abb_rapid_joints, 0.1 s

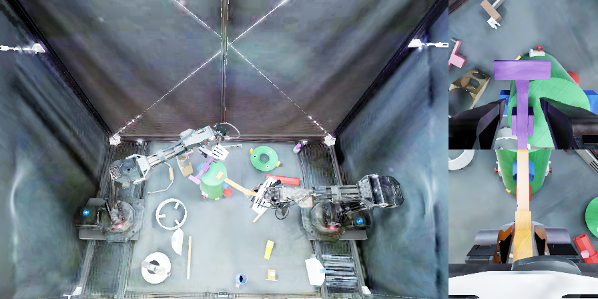R joints -3 -17 32 -19 49 -140, 68 -116 188, 26 42 -87, 84 -54 0, 21. L joints 30 23 -26 0 92 -30, 225 58 206, 1 -1 -100, -53 -85 0, 38. Camera -248 10 1228, 45 -1 -89, 0 -100 1
T_ROB_R: MoveAbsJ [-2.9,-16.6,31.7,-18.9,49.2,-140.3], vmax, fine, tool0;
T_ROB_R: g_MoveTo 21.2;
T_ROB_L: MoveAbsJ [29.6,23.3,-26.0,-0.1,91.6,-29.8], vmax, fine, tool0;
T_ROB_L: g_MoveTo 38.0;

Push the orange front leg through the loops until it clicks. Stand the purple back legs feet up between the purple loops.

T_ROB_R: g_MoveTo 0.0;
T_ROB_L: MoveAbsJ [29.6,23.3,-23.9,-0.1,90.2,-29.9], vmax, fine, tool0;
T_ROB_L: g_MoveTo 38.4;
